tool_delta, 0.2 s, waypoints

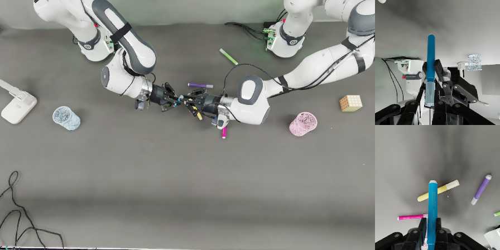R -78 919 451, 67 74 9, 2 -13 99, 15. L -49 871 441, -88 30 37, -39 1 -92, 16. Camera 1057, -3 94 34, 100 4 0

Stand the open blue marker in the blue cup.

R550487483501497503485 L483489444500508497484
